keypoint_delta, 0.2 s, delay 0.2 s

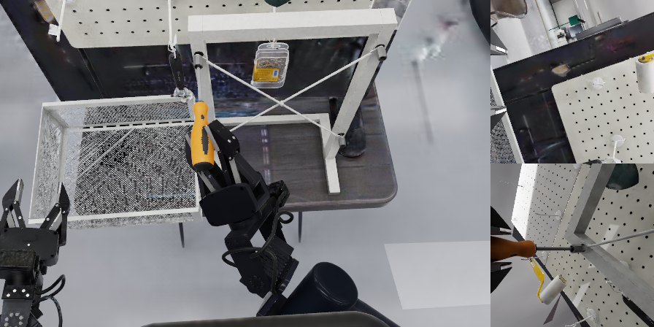R -55 507 265, -42 -53 74, -82 56 -6, 28. L -336 646 241, -5 1 100, 94 34 5, 54. Camera 925, 0 91 41, 100 0 0

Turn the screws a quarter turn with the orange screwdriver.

R501499486477516499524484502 L500500500504502500496499499
